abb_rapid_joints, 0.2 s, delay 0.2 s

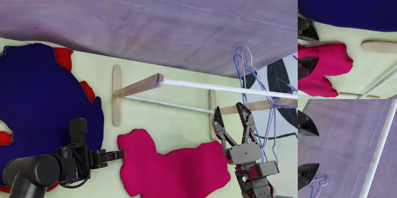R joints 42 -33 1 -138 -5 11 -13, 400 -228 332, 97 16 -17, 21 -92 34, 55. L joints 2 19 -16 -84 71 62 1, 268 19 29, 12 -75 -65, 11 -64 76, 32. Camera 273 226 923, 21 -33 -92, 0 -94 34
T_ROB_R: MoveAbsJ [41.6,-32.7,0.8,-138.2,-4.7,10.6,-12.6], vmax, fine, tool0;
T_ROB_R: g_MoveTo 55.4;
T_ROB_L: MoveAbsJ [2.3,18.8,-15.6,-84.5,71.1,62.1,1.5], vmax, fine, tool0;
T_ROB_L: g_MoveTo 32.3;

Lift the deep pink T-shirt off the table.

T_ROB_R: g_MoveTo 55.5;
T_ROB_L: MoveAbsJ [1.1,19.6,-19.1,-83.0,73.0,59.1,1.8], vmax, fine, tool0;
T_ROB_L: g_MoveTo 32.4;
